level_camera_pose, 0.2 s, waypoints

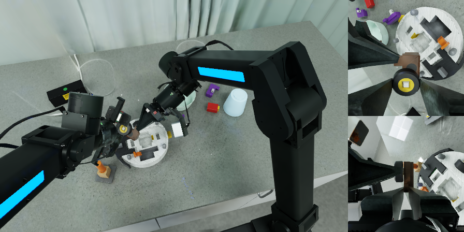R -86 534 290, -71 53 -47, 24 80 55, 8. L -129 528 280, 24 80 55, -44 60 -67, 40. Camera 713, 1 85 52, 100 -1 0
R478633323429553453524580555008 L468632320524580555456560433040

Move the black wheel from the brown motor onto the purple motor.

R479634323429553453524580555000 L467632320525580555456560433000
